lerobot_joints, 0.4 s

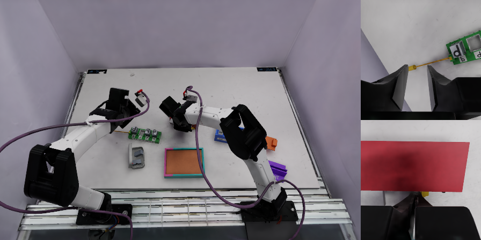R joints 46 126 93 -39 29 57, 371 -5 24, 54 -15 -83, -28 -96 -1, 0. L joints -15 83 54 -20 -12 38, 370 264 128, 68 3 -73, -54 -65 -53, 35. Camera -172 7 881, 56 1 -83, -2 -100 -2
{"right_j1.pos": 46.0, "right_j2.pos": 126.1, "right_j3.pos": 93.3, "right_j4.pos": -38.8, "right_j5.pos": 29.4, "right_j6.pos": 57.4, "right_grip.pos": 0, "left_j1.pos": -14.7, "left_j2.pos": 82.5, "left_j3.pos": 54.2, "left_j4.pos": -20.0, "left_j5.pos": -11.8, "left_j6.pos": 38.0, "left_grip.pos": 41}

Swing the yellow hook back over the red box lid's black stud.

{"right_j1.pos": 45.6, "right_j2.pos": 122.5, "right_j3.pos": 91.0, "right_j4.pos": -40.4, "right_j5.pos": 30.2, "right_j6.pos": 57.2, "right_grip.pos": 0, "left_j1.pos": -14.7, "left_j2.pos": 82.5, "left_j3.pos": 54.2, "left_j4.pos": -20.0, "left_j5.pos": -11.8, "left_j6.pos": 38.0, "left_grip.pos": 42}
